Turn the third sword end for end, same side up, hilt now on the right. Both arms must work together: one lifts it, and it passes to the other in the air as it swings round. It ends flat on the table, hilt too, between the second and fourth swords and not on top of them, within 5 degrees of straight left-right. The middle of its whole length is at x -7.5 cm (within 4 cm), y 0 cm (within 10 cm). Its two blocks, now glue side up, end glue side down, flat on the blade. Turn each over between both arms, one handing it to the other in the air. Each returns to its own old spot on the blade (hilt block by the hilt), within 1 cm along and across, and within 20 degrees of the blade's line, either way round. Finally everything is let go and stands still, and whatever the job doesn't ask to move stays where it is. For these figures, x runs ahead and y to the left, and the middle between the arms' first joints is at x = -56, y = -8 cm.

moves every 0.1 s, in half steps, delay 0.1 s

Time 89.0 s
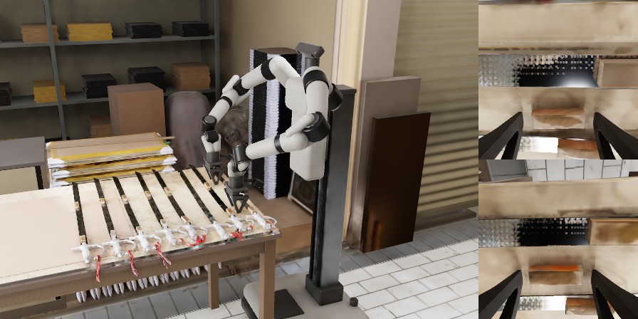C519 R476700735500600499534499406062e507605802 L501699665499600499534500406062e566605629

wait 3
R500478500 L500478500
R500454500 L500456500
R498436487501508498500 L504422512499500502500
R494432476499514496500 L505396517495500507500
R493456468498520495500 L511408529495500509493
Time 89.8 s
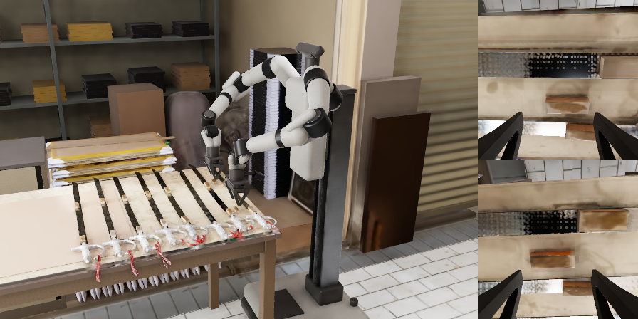C519 R476692734502600499531498405062e507601803 L502690669499600501534501406062e568600628

R495482466498524493500 L512430536494500511493
R498494465497524490500 L517444540495500509500
R498496463497524490500 L521446542495500509495
R496498464496526492500 L516440540494500511495
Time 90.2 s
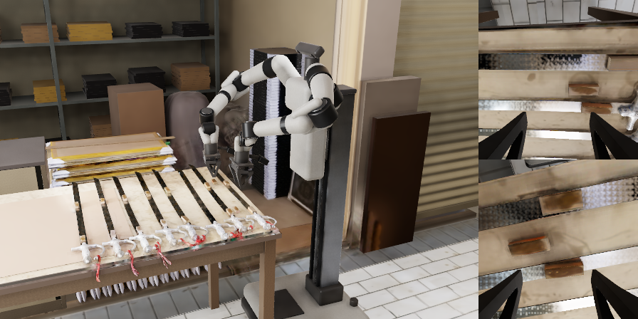C519 R475688727506600496515495401062e506601801 L505677678492600498533501406054e572592627

R498498463497524490500 L515442541494500511500
R500500464497524490495 L517442542494500511495
R502502465497524490495 L519442543497500509495
R505502463496524488500 L517442542497500509500
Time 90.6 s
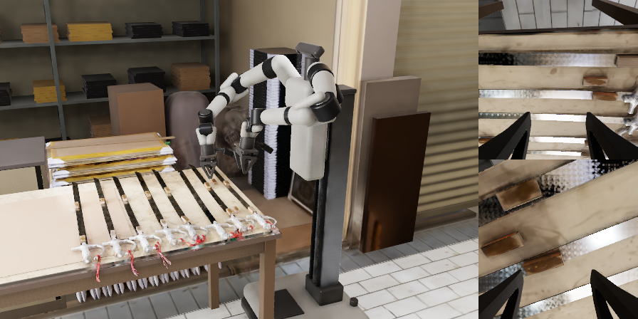C519 R474687720509599491497491400059e505603798 L508666687485599495533501406047e574587628

R503502456497530486500 L509466522496500505500e500462511
R501502449497534486500 L504486506e498464512
R503500444495534485500 L494492494
R503502444493534485500 L494492500
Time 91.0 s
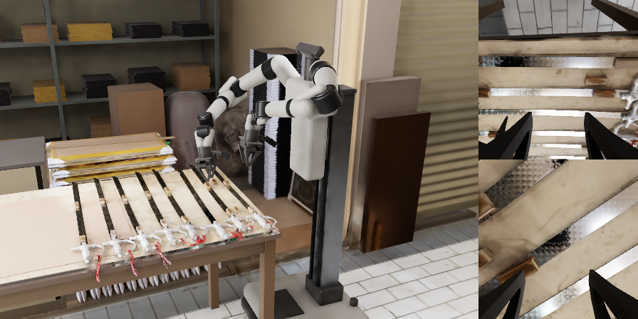C519 R473688711514598485474489404057e503607795 L511662691483598493534499406046e574582629

R503502446495536483500 L497494501
R503502444495536483500 L497494501e497478508
R504500442493536485494 L499496502e497474509
R504500442493536485494 L498496499
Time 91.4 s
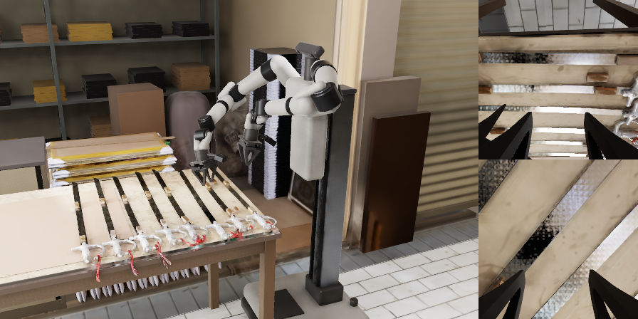C519 R471688700517596477449488415056e502612790 L510661691482598493534500406046e574580629

R504502442493534485495
R503500439491534484500
R503500437491536484500
R503500439493536485500 Le496476511
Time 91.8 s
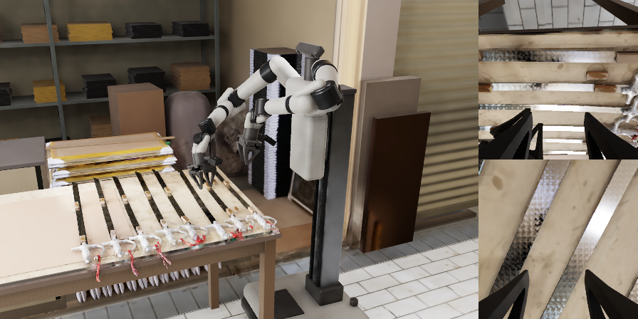C519 R470688689519593468428490431050e501617784 L510660691482598493534499406046e574578630

R505500440493536485500 Le496472511
R503500439491536484500 L494496498
R505502440491534484495
R506504443493534485495
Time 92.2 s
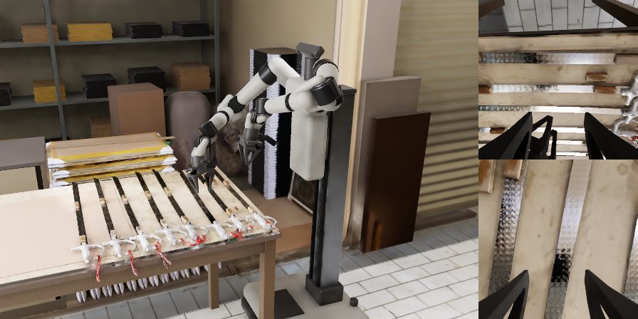C519 R469688678516589458412494453049e501623776 L510661691482598493534499406046e574575631

R509502463495520490500
R512510472496508492500 Le499480510
R510518478498504495500 Le498476512
R510522478
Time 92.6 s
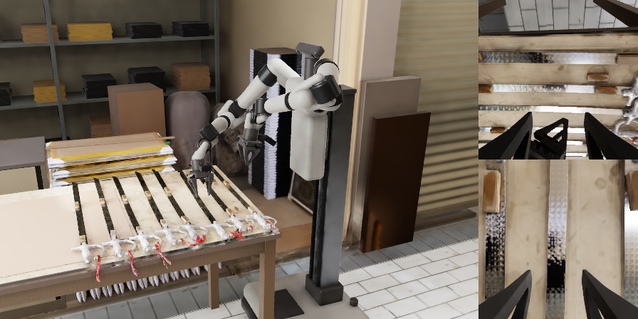C519 R469689671515587454407498465045e502628771 L510661691482598493534500406046e573574632

R512516479499502497500
R506512483
R505510487
R506510489499502497500
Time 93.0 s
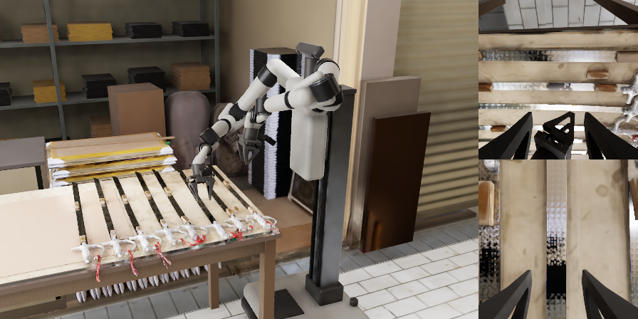C519 R470692668516587453406499466045e502630767 L510660691482598493534500406046e573573633

R506510489 Le499482510
R505510491 Le498480512
R503510491 L498496499
R503506491
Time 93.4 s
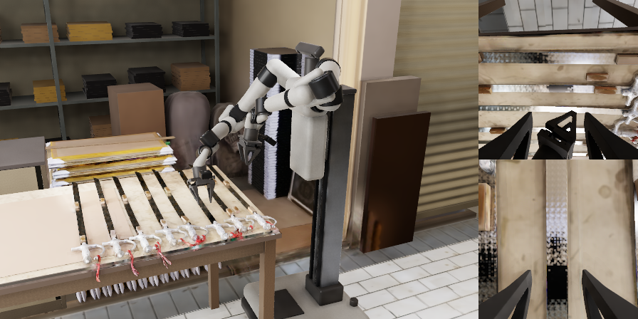C519 R471694666516587453406500467045e503631766 L510661691482598493534500406046e573571634

R505502493
R503500497
hold
hold
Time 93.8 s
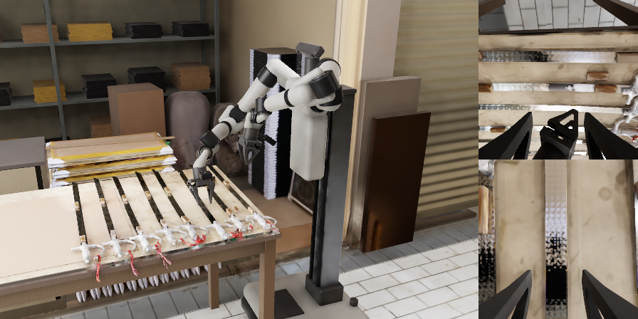C519 R471694666516587453406500467045e503631765 L510660691482598493534500406046e573571634

hold
hold
hold
R501504498
R501508498
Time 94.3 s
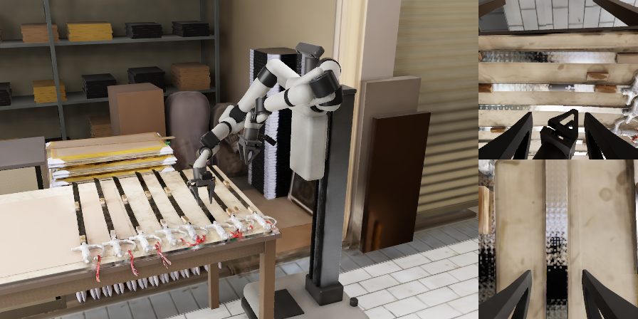C519 R471695666517587453406500467045e503631765 L510660691482598493534500406046e573570634

R500512500
R499512502
R500512500
R500508500
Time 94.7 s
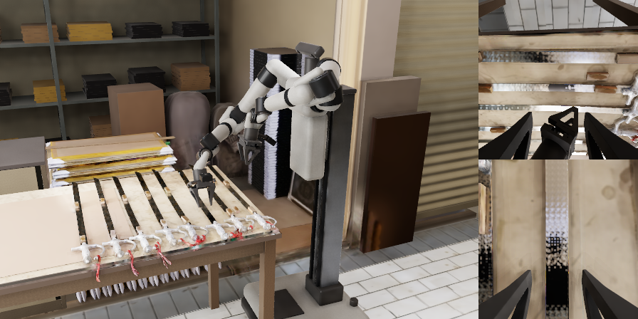C519 R471697666517587453406500467045e504632764 L510661691482598493534500406046e573570634

R500508500
R500510500
R500514500
R500514500
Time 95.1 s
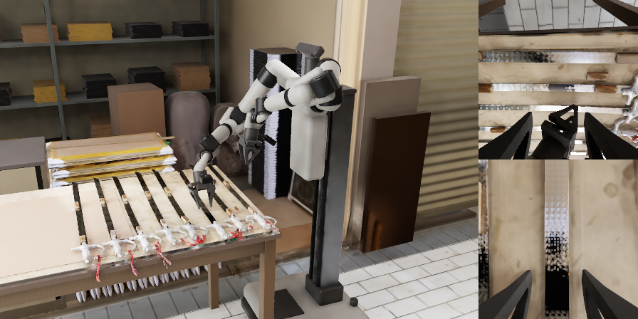C519 R471698665517587453406500467045e504633764 L510661691482598493534500406046e573570634

R500512500
R498510499
R498510499
R499514502
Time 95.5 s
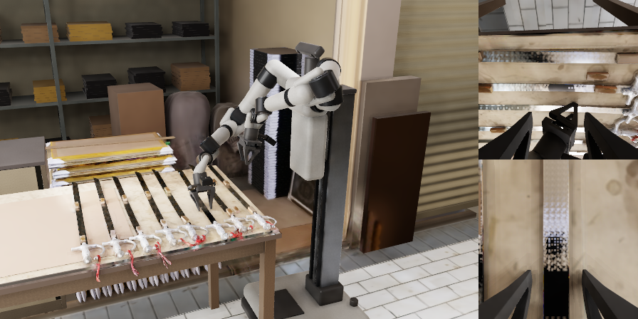C519 R471700665516586452406500467045e504633763 L510661691482598493534500406046e573570634

R500500500
R500500500500500500500
hold
hold
R503500503500500500460
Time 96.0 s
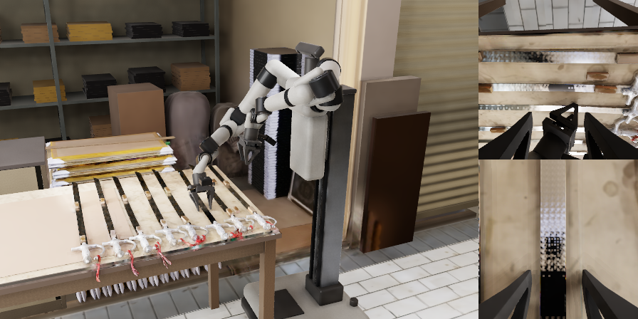C519 R470700665516586452406499467045e504633763 L510661691482598493534500406046e573570634

R506500506503500499460
R505500504503500499470
R502502505503502499478
R501494504501500498478
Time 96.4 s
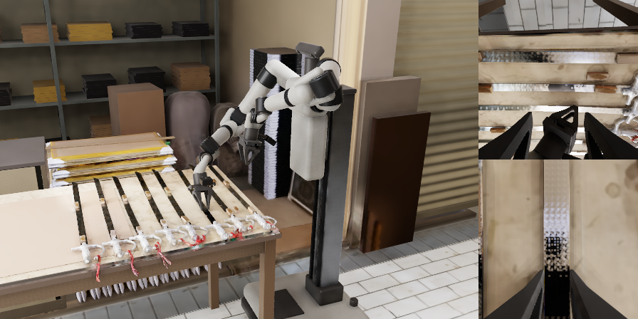C519 R471700665516586452406499467023e504633763 L510661691482598493534500406046e573570634

R499486502500500500478
R497460501
R498436499 Le497488508
R497430503500490500490 Le499486510
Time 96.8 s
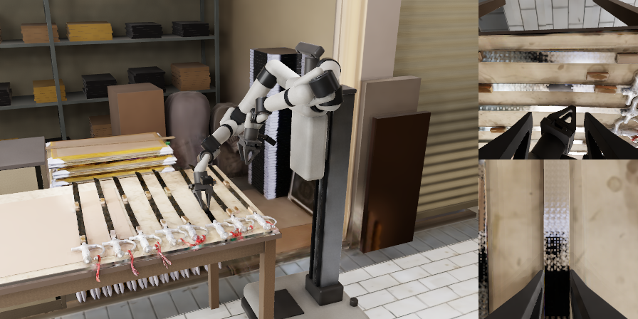C519 R471698667516587454405500468023e504632765 L510661691482598493534500406046e573570634

R498432506499480502490 L496498499
R504454512499468502490
R507468515501462503490
R505478523502462505490
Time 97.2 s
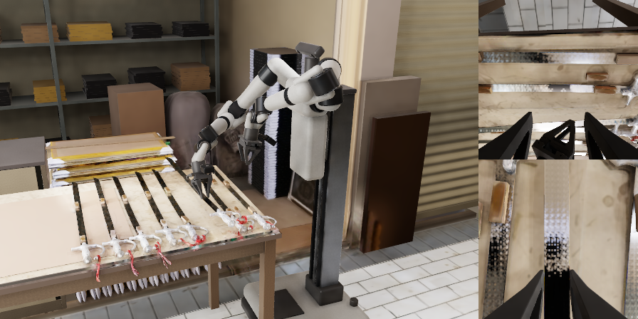C519 R472688668522587456412499453023e501626768 L510661691482598493534499406046e572569635

R500476523502462505490
R498476523502462505490
R498476523504462508490 Le499486510
R502478524502462505490 Le499484510
